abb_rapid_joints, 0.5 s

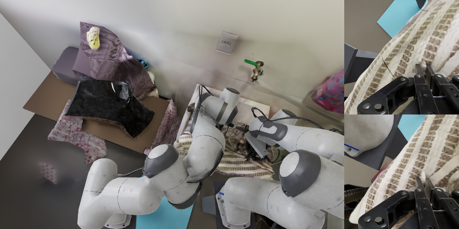R joints -5 -13 -24 -167 -3 127 43, 193 -389 227, -38 27 -89, 89 38 -26, 9. L joints 85 -50 -127 -94 -47 89 40, 279 -171 236, -45 23 -86, 85 40 -33, 10. Camera -41 32 1299, 42 -1 -91, 0 -100 1
T_ROB_R: MoveAbsJ [-5.4,-12.8,-24.3,-166.6,-3.0,127.0,42.8], vmax, fine, tool0;
T_ROB_R: g_MoveTo 9.3;
T_ROB_L: MoveAbsJ [84.6,-50.2,-126.9,-93.6,-46.7,89.4,39.7], vmax, fine, tool0;
T_ROB_L: g_MoveTo 10.1;

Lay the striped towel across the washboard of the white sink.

T_ROB_R: MoveAbsJ [-3.1,-6.9,-24.3,-165.2,2.1,129.5,39.5], vmax, fine, tool0;
T_ROB_R: g_MoveTo 0.2;
T_ROB_L: MoveAbsJ [88.2,-54.1,-128.8,-91.4,-47.2,88.0,40.2], vmax, fine, tool0;
T_ROB_L: g_MoveTo 0.1;
